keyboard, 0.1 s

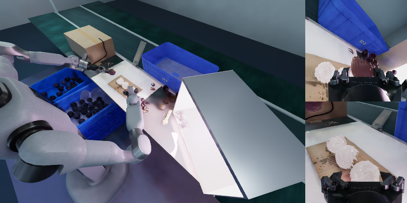R -193 830 737, -22 50 84, 97 0 25, 90. L -337 691 803, 94 34 0, 28 -76 -58, 53. Camera 872, 1 81 59, 100 -1 0

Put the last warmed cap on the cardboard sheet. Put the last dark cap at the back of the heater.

R> r8 s7 L> d9 f1 s5 k1 e1 x41
